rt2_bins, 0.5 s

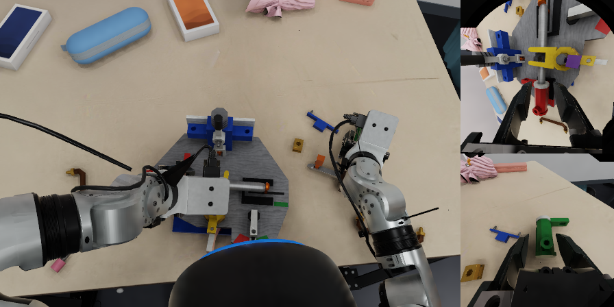R 380 -282 46, 76 -41 -51, -48 -88 0, 46. L 279 61 134, 43 -31 -85, -86 16 -49, 35. Camera 37 23 696, 46 -5 -89, -11 -99 0

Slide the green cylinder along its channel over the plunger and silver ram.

0 138 121 121 128 127 128 109 135 123 115 130 132 127 145
